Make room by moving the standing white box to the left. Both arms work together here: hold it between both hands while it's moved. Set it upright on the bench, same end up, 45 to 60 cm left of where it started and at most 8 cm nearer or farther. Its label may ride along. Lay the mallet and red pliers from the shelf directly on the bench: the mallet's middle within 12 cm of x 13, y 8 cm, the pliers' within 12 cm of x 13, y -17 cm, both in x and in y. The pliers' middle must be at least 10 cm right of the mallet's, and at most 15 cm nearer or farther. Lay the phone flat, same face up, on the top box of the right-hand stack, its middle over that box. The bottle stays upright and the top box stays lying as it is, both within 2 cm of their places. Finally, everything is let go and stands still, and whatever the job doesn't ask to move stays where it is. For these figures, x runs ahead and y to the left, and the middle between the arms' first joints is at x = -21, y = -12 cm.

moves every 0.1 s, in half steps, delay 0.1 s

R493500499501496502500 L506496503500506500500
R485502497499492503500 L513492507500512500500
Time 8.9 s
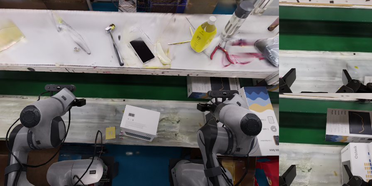C568 R589710315503588547600497499088e571665165 L412709321502588547600500497088e422664171

R465504494501482506500 L530478518502528499500
R447506490500472509500 L547466529504540498500
R420510481499458514492 L569452540504558495492
R402510473499448519492 L583444549503568494492
R388510469500442521490 L589456544503576494489
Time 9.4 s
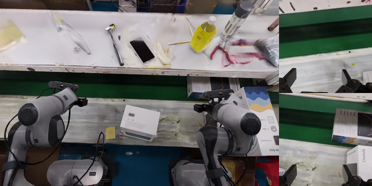C568 R582711314495588546599500511083e576665164 L418706324510587548597502477084e416662173

R380510466498438522500 L589472532502578495500
R377510464498436522491 L586502509499580494491
R377512464496434522500 L584524487499580494500
R380512462495434521492 L581542469499582494492
R383514463493434522500 L579554456501582493500
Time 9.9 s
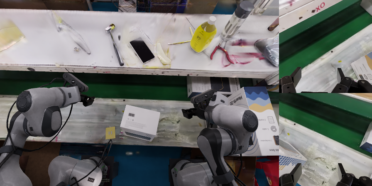C568 R561713310469587537588511546071e593667166 L432705327532586539576502435071e399658181

R393522460492434520491 L580562446502582490492
R399532459491434521495 L582568441502582490500
R411544452490434519492 L583568438501582488492
R420554447491436521495 L582566436501582488500
R431562442490438519493 L583564438501580488492
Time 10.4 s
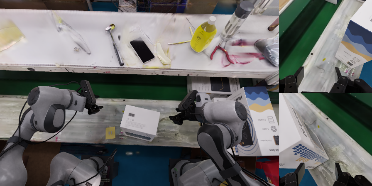C568 R542719303449584517562523575060e608664175 L445718319548585519535501406061e385659189

R438566438491438521495 L581564439499580489500
R449560441491446518494 L571558446497574490493
R455550449493452517500 L563554453496566493500
R466534461495464512500 L548540466497550495500
R476522472497472511500 L534528475497538495500
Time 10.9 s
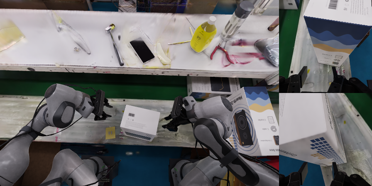C568 R532731293440580493532532589051e617661187 L458731309556583496491501400051e375658201

R485510481498482508500 L519512485498524496500
R492502489498490508500 L510500493498514496500
R494496492499494507500 L504492495498508496500
R496492493499496507500 L504490498496506497500
R496492493499496507500 L504490498496506497500
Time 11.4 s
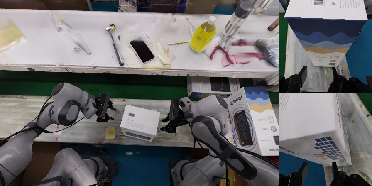C568 R530734291439579487524533591051e618659191 L461734307555583489479501402051e374656207

R496492493499496507500 L504490498496504497500
R497492495500496504500 L504492500
R498494496 L503496501
R499494498
R500496500
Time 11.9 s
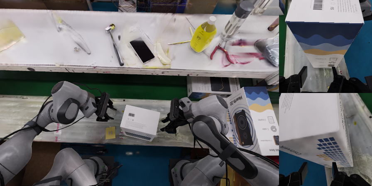C568 R530734290438577486522534591051e619659191 L462733307556582487477500403051e374656208

R501496502
R501496502
hold
hold
hold
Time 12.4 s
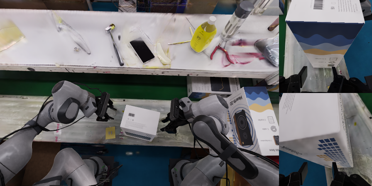C568 R530733290438577486521534592051e619659191 L462733307556582487477500403051e374656208

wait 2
R499502498 L505500497
R497502499 L511502494
R494504497499500498500 L523504488
R490506494498500496500 L536506483502500504500
R485508492 L547508477
R482510491497498495500 L555512475504498507500
R476512493496500493500 L555512480504494507500
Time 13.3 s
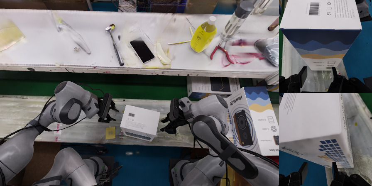C568 R529733290438577486520534592051e619659191 L465733304555582485475499403051e374655209

R473514496496500493500 L555512484503492505500
R469510501497502495500 L550510487504492503500
R465508507498504496500 L546508489503494501500
R462502513501506497500 L545506487502494499500
R463498515502508499500 L544504486501494497500
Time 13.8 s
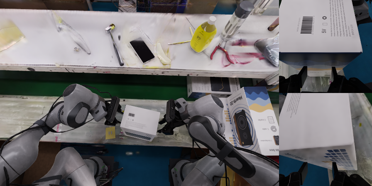C568 R525733288439577483518535592051e619658194 L473733301554583485474499403051e374654211

R463494515501508502500 L547500482500496496500
R457488516502508504500 L558494476499496494500
R455476517503508505500e493486517 L561482474500498491500
R450462517504508507500e494488514 L566470474499498489500
R450444517504508507500 L567450476499498489500
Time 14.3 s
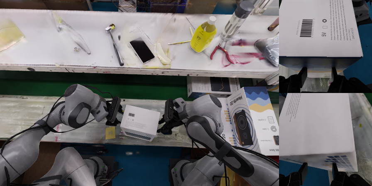C568 R524733288439577483519535592051e619657195 L474733300554583484474498403051e374654211

R449424520505508509500 L568432475501498488500
R449408520504506512500 L569414477500498487500
R447396519503506514500 L568402475500498487500
R445400516503506514500 L568408471499498485500
R445410511503506514500 L569416468499500485500
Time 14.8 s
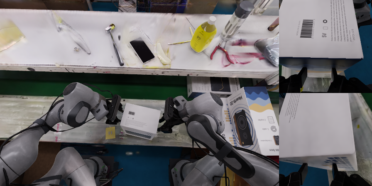C568 R524728290440579484520534592051e618656194 L475728302553584486476500403051e374654211

R443424508501506515500 L567432464496500484500
R443436503501506515500 L566442463496500484500
R443442503501506515500 L568448462497500486500
R443444503501506515500 L568452462497500486500
R443446503501506515500 L568452462497500486500
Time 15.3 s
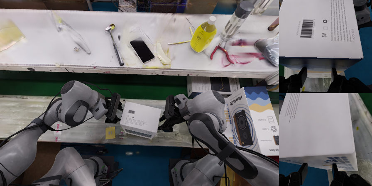C568 R524725290440578484520534592051e618656194 L475725303554583487476500403051e374655210

R443446503501506515500 L566452463497502486500
R443446503501506515500 L566452463497502486500
R443446503501506515500 L566452463497502486500
R437444504501506515500 L560452464497502486500
R429444506501506515500 L554452465497502486500
R412442508501506515500 L539452466497502486500
R393442511503506514500 L522454468496500484500
R366442517503506514500 L498456471498502483500
R347444522505506513500 L481456476499502485500
R324444527504506512500 L462458479501502484500
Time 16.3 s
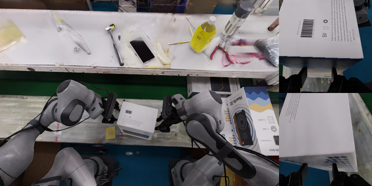C568 R518723290439578484520535592051e617655197 L469724302554583486477498403051e374656207

R309444529504506512500 L451458481501502484500
R299444532506506511500 L445460482501502484500
R296446533505506509500 L443462483501504484500
R294446534505506509500 L444462484501504484500
R294448534505506509500 L445464486501504484500
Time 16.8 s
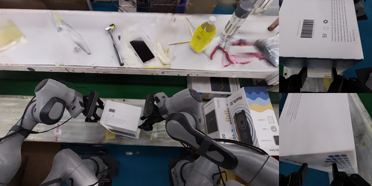C568 R497722292439577484520534592051e611647210 L448723304555582486478498403051e372661199

R292448535505506509500 L449466489501506484500
R291448536505508509500 L450468490501506484500
R288450535505508509500 L450468490499506485500
R285450535506508511500 L451468492499508485500
R283450536506508511500 L449468493499508485500
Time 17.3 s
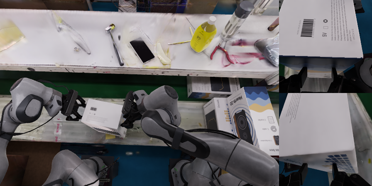C568 R473722294439577484519534592051e595639225 L424723306556582487479499402051e372664195

R282450536506510511500 L450470495499508485500
R280450537506510511500 L451472497499508485500
R277452537506510511500 L450474499500510487500
R277452537507510512500 L451474501498510488500
R274454536507510512500 L450474504498510488500
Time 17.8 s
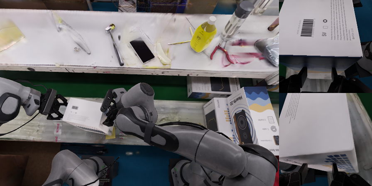C568 R449721297439577483518535592051e576636234 L399722307557581489480500402051e370666196

R276454535507512512500 L448474505495512487500
R274454536507512512500 L449472507495512487500
R275454533507512512500 L447472508495512487500
R275456533506512515500 L446472506493512488500
R277456532506510515500 L450472504493512488500
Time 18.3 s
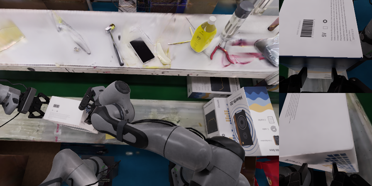C568 R425721299440578484519534592051e555639239 L375723310557581490481501402051e366666202

R278458529504510516500 L452472503491512487500
R291462529504510516500 L462474502491512487500
R301464526504510516500 L474478502491512487500
R323470524504510516500e391572537 L494482501491512487500
R339474522504510516500e405568534 L510486497491512487500
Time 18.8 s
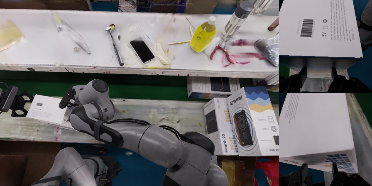C568 R403722302440578484519533592051e537646243 L353723312557582490481501402051e361668210

R362478521502508517500 L533492494490512485500
R381480523504510516500 L552496495492512484500
R398482520504510516500 L567502494492512484500
R407482517504510516500 L578504493492512484500
R414482516505510518500 L581506491493512483500
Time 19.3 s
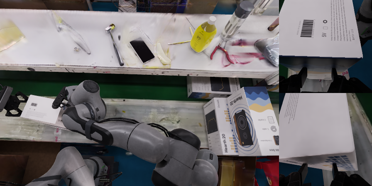C568 R394727302440578483518534592051e530651246 L345727313556582489481500402051e358669214

R415480518505510518500 L582508493493510483500
R419478518505510518500 L580508494494510485500
R423478521505510518500 L579508495494508485500
R425478521507510517500 L575506496497508486500
R428476522507510517500 L571504497498508488500
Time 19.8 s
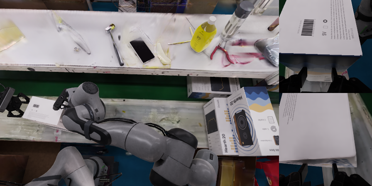C568 R394732301442579482519534592051e528653247 L344731312556582487480499402051e357670215

R432476520507510517500 L567502498498508488500
R436478520507510517500 L564502498497508490500
R436480520506510515500 L563504496497508490500
R438482519506508515500 L562504497497508490500
R438482519506508515500 L562504497497508490500
R440482518506508515500 L562504497497508490500
R440482518506508515500 L562504497497508490500
R440482518506508515500 L562504497497508490500
R440482518506508515500 L563504496497508490500
R440482518506508515500 L563504496497508490500
R440482518506508515500 L563504496497508490500
R440482518506508515500 L563504496497508490500
R444484518505508513500 L557504497498506492500
R448486516505508513500 L551506498498506492500
R459490513503506510500 L538506498500506496500
R469496510504506507500 L522508499500504500500
R488498504502504504500 L500508504503504505500
R509500500499502498500 L479508507505502509500
R532490501499502494500 L463496511506502515500
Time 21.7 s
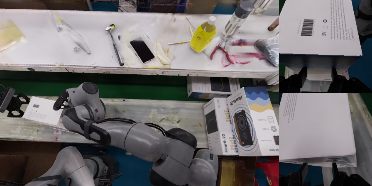C568 R394732301442579482519534592051e528653247 L343732312555582488480499402051e357670215

R558484503499504489500 L448484514507502521500
R589468514501508486500 L446458517508502528500
R612458524502514483500 L447436519508502532500
R631442537504520482506 L457412518509498538500
R640430546506524481506 L468398512506492542500
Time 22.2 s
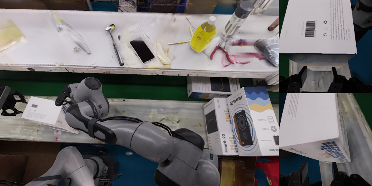C568 R402724306444581486523532592052e534649246 L337726314547588491479501402051e358669215

R645424552506528481507 L491396514503478539500
R645422552506530481500 L507402517499464537500
R644424553504532482505 L534420530495448530500
R639426553504532482500 L556436542495434521500
R636428555507530483506 L576450550498424513500
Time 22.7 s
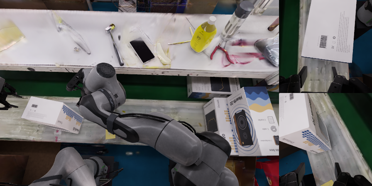C568 R425705320449586499541525588061e549641243 L339706318532595499495500400051e366661213

R633428559507530483500 L584456553498418510500
R629428560507530483507 L586458552500416509500
R627424564506532481500 L588458551499414507500
R622422569506532481506 L589458552499414507500
R618420573506532481500 L587458553499414507500
